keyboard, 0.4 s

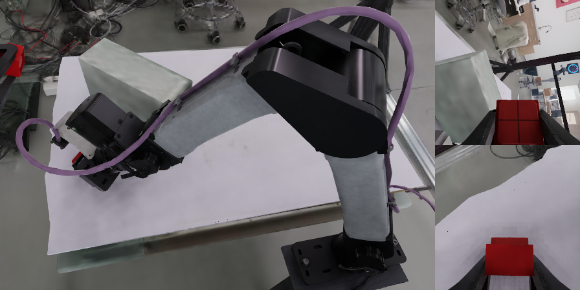R -192 539 305, -62 74 25, 39 1 92, 30. L -253 313 330, 35 17 92, 31 -95 5, 30. Camera 569, 9 82 56, 99 -11 0

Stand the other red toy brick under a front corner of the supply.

R> z22 L> f1 s1 x16
